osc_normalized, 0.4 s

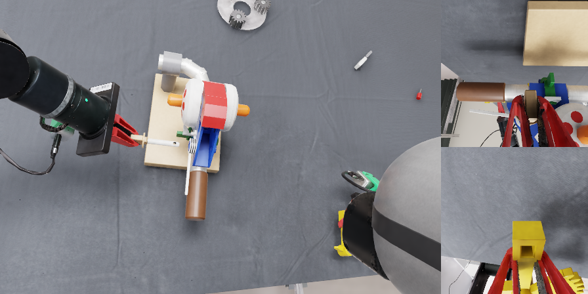R 186 -244 54, -24 32 -91, -23 -94 -27, 12. L 350 199 171, -10 -63 -77, 99 -14 -1, 9. Camera 153 198 700, 31 -25 -92, -10 -97 24

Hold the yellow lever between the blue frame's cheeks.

[0.015, 0.204, 0.044, 0.123, -0.328, 0.435, 1.00, 0.000, 0.000, 0.000, 0.000, 0.000, 0.000, 1.00]
